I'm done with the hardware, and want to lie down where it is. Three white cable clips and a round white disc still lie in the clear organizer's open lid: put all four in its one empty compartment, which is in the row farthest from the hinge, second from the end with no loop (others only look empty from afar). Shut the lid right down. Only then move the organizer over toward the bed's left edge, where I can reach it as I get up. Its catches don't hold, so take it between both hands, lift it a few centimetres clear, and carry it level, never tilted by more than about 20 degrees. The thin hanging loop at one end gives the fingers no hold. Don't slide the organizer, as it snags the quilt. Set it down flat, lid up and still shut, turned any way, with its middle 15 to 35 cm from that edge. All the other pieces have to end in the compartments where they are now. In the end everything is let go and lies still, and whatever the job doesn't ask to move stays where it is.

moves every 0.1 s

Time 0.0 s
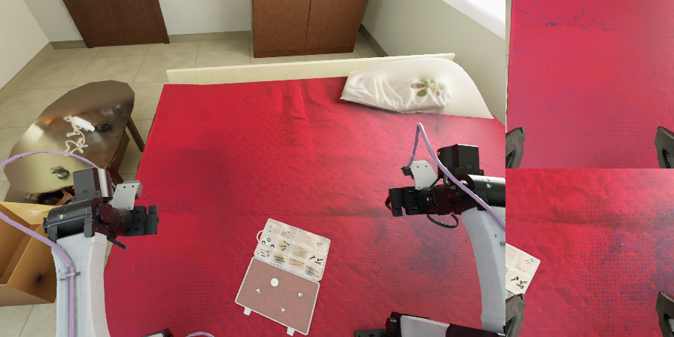C550 R599652344494588547600503508090 L422650334497588547600501505090

R494503498499501500500
R488506496498502500500
R476513491496504501493
R469516487494507501493
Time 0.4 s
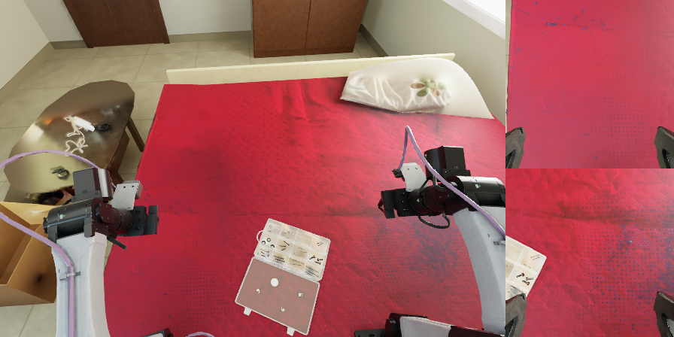C550 R592655343492590543599504510085 L422650334497588547600501505090

R470515486495509501500
R472514485495511501494
R473516484495513501494
R471517483494513500500
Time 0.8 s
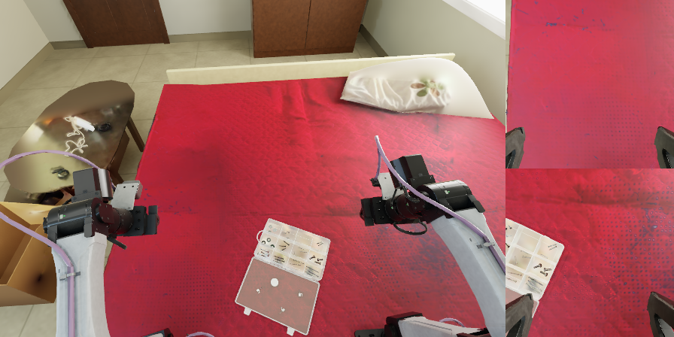C550 R580661339493592537600505506078 L422650334497588547600501505090

R482511487496512500500
R483512488495512500494
R481516487494513500494
R472522483492512499500
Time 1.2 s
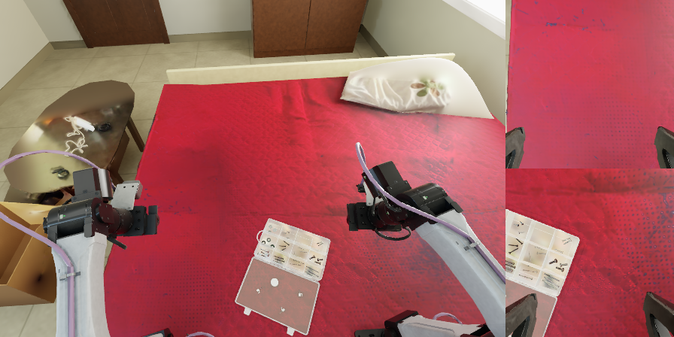C550 R570664336493594535600507500073 L422650334497588547600501505090

R480518486493510499500
R482517488493511499493
R481517488493512499494
R473521485492511498500
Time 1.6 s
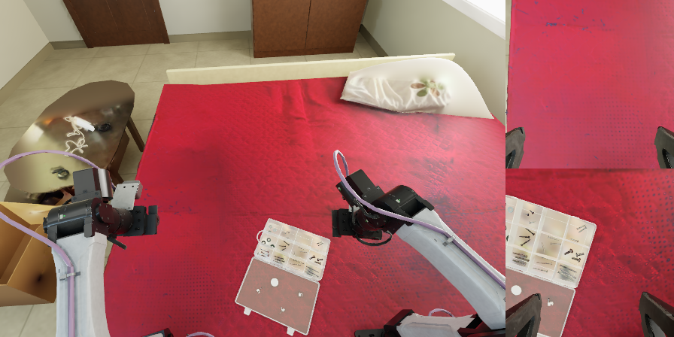C550 R560669332493595529599509494067 L422650334497588547600501505090

R481517487493510498500
R482517488494511498494
R480517488494511498494
R473520486493511498500
